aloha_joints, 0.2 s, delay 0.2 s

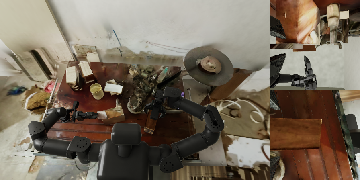R joints -137 -59 128 -125 -22 -20 80, 297 -180 225, -17 4 -98, 25 97 0, 95. L joints -72 85 -99 -89 107 56 -73, 299 263 164, 9 -100 0, 0 0 100, 37. Camera -81 -49 1307, 49 2 -87, 5 -100 1
[-1.249, 1.484, -1.731, -1.561, 1.869, 0.978, -1.282, 0.39, -2.384, -1.038, 2.239, -2.189, -0.392, -0.342, 1.391, 1.00]

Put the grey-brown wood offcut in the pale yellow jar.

[-1.250, 1.479, -1.727, -1.575, 1.890, 0.982, -1.253, 0.00, -2.384, -1.038, 2.239, -2.189, -0.392, -0.342, 1.391, 1.00]
